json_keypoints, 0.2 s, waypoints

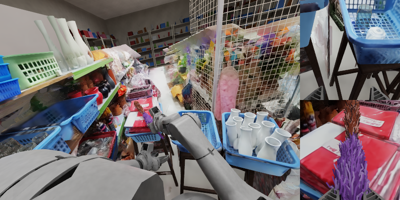R 363 338 986, 57 62 -54, 75 -66 3, 28. L 256 259 828, 73 -14 -67, -10 -99 10, 61. Base. Head 25 30. Camera -131 42 1454, 78 42 -46, 37 -91 -21
{"right": {"points": [295.1, 263.7, 1051.1, 345.1, 353.9, 985.1, 381.2, 322.0, 986.4]}, "left": {"points": [168.6, 276.0, 908.7, 252.1, 219.3, 832.3, 260.0, 299.1, 824.2]}, "base": [0.0, 0.0, 0.000], "head": [0.438, 0.530]}

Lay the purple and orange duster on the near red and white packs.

{"right": {"points": [298.3, 264.9, 1042.4, 359.0, 343.7, 974.6, 373.9, 330.4, 975.4]}, "left": {"points": [168.2, 275.5, 908.7, 251.8, 219.8, 831.9, 259.2, 299.1, 824.1]}, "base": [-0.1, 0.1, 0.000]}
